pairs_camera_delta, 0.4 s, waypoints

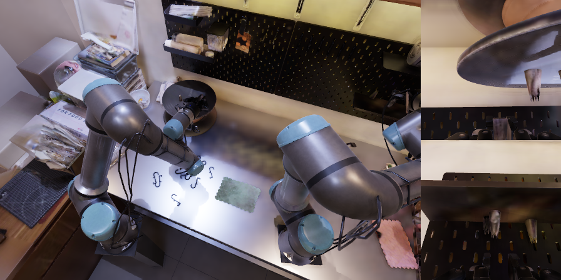R 730 -171 880, 30 -31 90, -93 -30 21, 23. L -42 -209 1157, 36 -57 74, -93 -32 21, 18. Camera 1038, 0 -56 -83

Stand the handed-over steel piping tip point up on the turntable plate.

R: position x=+4 y=+2 z=+3 rotation rx=+0.1 ry=+0.1 rz=+0.4 grip=+1 | L: position x=+0 y=+0 z=+0 grip=-18
